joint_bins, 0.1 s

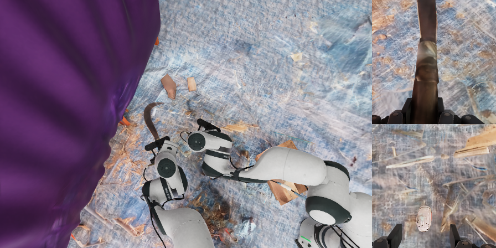R joints 9 50 29 -77 -42 116 105, 667 51 104, 13 -23 -96, -82 -57 3, 63. L joints 8 28 -7 -114 7 161 -4, 691 272 109, 32 -1 -95, -1 -100 0, 35. Camera 495 240 1258, 24 -12 -96, -43 -90 0

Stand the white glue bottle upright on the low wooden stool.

128 131 126 128 126 131 129 179 128 128 128 128 128 128 128 1
